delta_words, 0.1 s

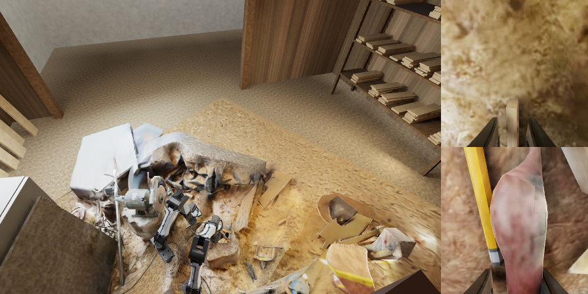R -55 1643 642, 0 100 1, 94 0 -35, 32. L -234 1820 871, 16 97 16, 64 2 -77, 22. Camera 1662, 0 72 70, 100 0 0

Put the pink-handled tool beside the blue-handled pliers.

R left 1 down 6 near 7 tipnear 1 tipleft 1 close 9 L left 1 down 5 tipaway 0 open 1
